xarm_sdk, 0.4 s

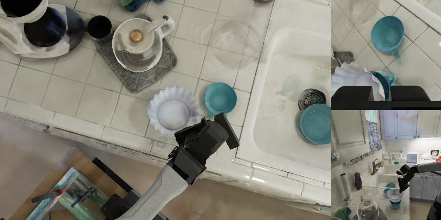R 297 58 114, 51 27 -81, -25 -86 -45, 1. Camera 148 -1 1252, 14 12 -98, 66 -75 0
arm.set_servo_cartesian([297.1, 58.2, 114.3, -151.3, -21.8, -27.8])
arm.set_gripper_position(12)

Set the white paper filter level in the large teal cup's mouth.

arm.set_servo_cartesian([296.4, 57.1, 101.5, -151.5, -21.8, -28.1])
arm.set_gripper_position(0)
